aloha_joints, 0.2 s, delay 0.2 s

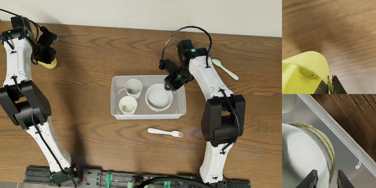R joints 13 122 101 -67 -19 -34, 395 -107 88, -6 32 -94, 72 -64 -27, 24. L joints 22 129 121 -64 10 40, 480 417 124, 32 -5 -95, -30 -95 -5, 6. Camera 23 6 907, 37 1 -93, 6 -100 2
[0.379, 2.257, 2.106, -1.120, 0.182, 0.692, 0.06, 0.226, 2.122, 1.754, -1.173, -0.334, -0.601, 0.26]

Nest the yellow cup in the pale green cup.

[0.198, 1.938, 1.936, -1.253, 0.124, 0.541, 0.00, 0.202, 2.112, 2.040, -1.433, -0.326, -0.628, 0.28]
